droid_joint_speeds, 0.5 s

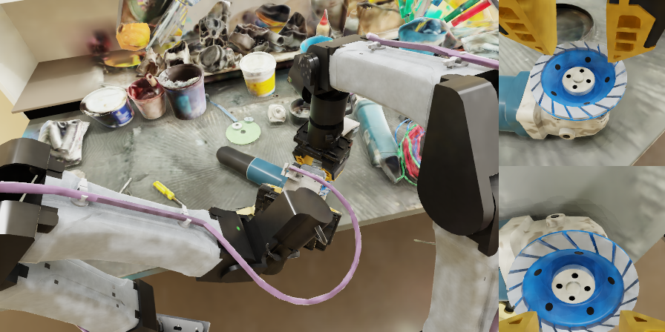R joints 29 113 97 -74 0 60, 328 -49 121, -1 -1 -100, -51 -86 1, 36. L joints -62 79 30 12 -38 -23, 247 -22 117, 83 -27 -48, -33 -94 -4, 92. Camera -74 -5 588, 64 16 -75, 16 -98 -7

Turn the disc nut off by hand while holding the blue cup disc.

[0.00, 0.00, 0.00, 0.00, 0.00, 0.00, 0.62, 0.00, 0.01, 0.00, 0.00, 0.00, 0.00, 0.00]
